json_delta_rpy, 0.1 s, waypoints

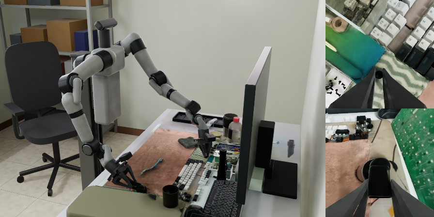R 348 -461 41, 83 -6 -55, -7 -100 0, 35. L 567 -50 17, 23 -33 -91, -81 -58 0, 12. Camera 936 -1643 863, -33 88 -34, 93 35 0

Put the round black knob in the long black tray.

{"right": {"position": {"x": -0.7, "y": 3.1, "z": 25.4}, "rotation": {"roll": 0.1, "pitch": 0.0, "yaw": 0.1}, "grip": 0.00}, "left": {"position": {"x": -1.7, "y": 3.5, "z": 25.8}, "rotation": {"roll": 0.2, "pitch": -0.2, "yaw": 0.4}, "grip": 0.09}}
